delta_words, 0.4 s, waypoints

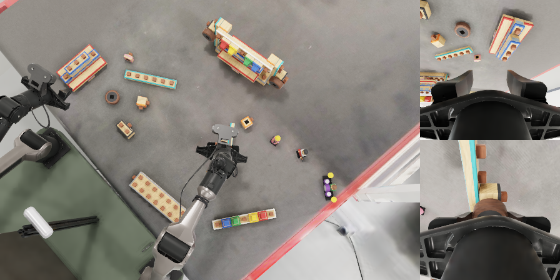R 42 1384 169, 1 96 29, -99 -3 14, 51. L -472 1284 354, 33 79 52, -84 0 54, 58. Camera 1498, 0 99 14, 100 0 0

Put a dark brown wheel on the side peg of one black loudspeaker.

R right 68 up 7 near 22 tipaway 2 cw 29 tipright 2 close 12 L right 0 open 1
